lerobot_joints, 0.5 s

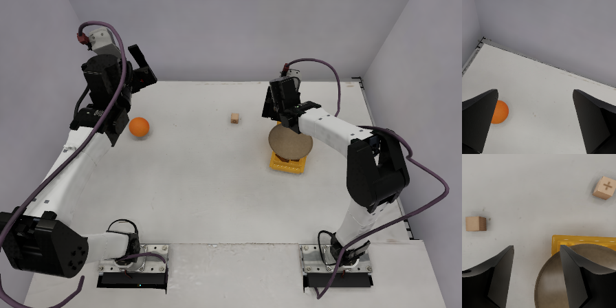R joints 23 106 75 -11 21 30, 465 -142 140, 77 -3 -63, -13 -98 -11, 56. L joints -8 75 70 -5 -18 -13, 435 293 352, 96 19 -19, 23 -95 22, 92. Camera -115 15 870, 49 0 -87, 0 -100 0
{"right_j1.pos": 23.5, "right_j2.pos": 106.4, "right_j3.pos": 75.2, "right_j4.pos": -10.7, "right_j5.pos": 21.5, "right_j6.pos": 29.6, "right_grip.pos": 60, "left_j1.pos": -8.0, "left_j2.pos": 75.1, "left_j3.pos": 69.7, "left_j4.pos": -4.6, "left_j5.pos": -18.4, "left_j6.pos": -12.7, "left_grip.pos": 100}

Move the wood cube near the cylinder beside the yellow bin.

{"right_j1.pos": 29.1, "right_j2.pos": 122.5, "right_j3.pos": 96.8, "right_j4.pos": -20.2, "right_j5.pos": 28.0, "right_j6.pos": 32.7, "right_grip.pos": 60, "left_j1.pos": -8.0, "left_j2.pos": 75.1, "left_j3.pos": 69.7, "left_j4.pos": -4.6, "left_j5.pos": -18.4, "left_j6.pos": -12.7, "left_grip.pos": 100}
